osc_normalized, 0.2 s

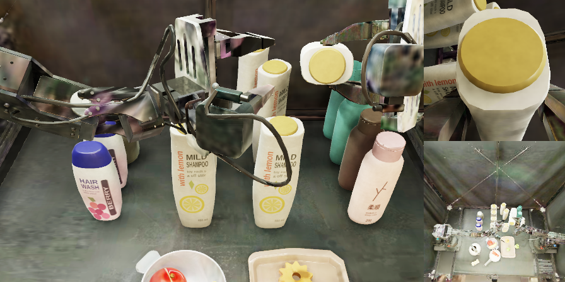R 160 -154 305, 60 73 -33, 44 5 90, 39. L 124 -68 319, 52 -85 -7, 20 4 98, 51. Camera -303 -12 577, 75 2 -66, 1 -100 -1

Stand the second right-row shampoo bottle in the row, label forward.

[-0.009, 0.000, 0.051, 0.029, 0.190, -0.019, 1.00, -0.016, 0.090, 0.013, -0.049, 0.175, 0.113, -1.00]
